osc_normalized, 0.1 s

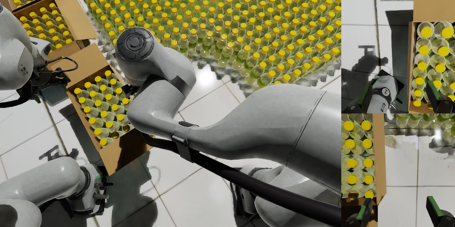R 342 77 323, 20 13 -97, 57 -82 1, 90. L 309 414 324, -15 20 -97, 57 -79 -25, 91. Camera 59 -45 929, 28 4 -96, 1 -100 -4

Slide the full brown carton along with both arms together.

done
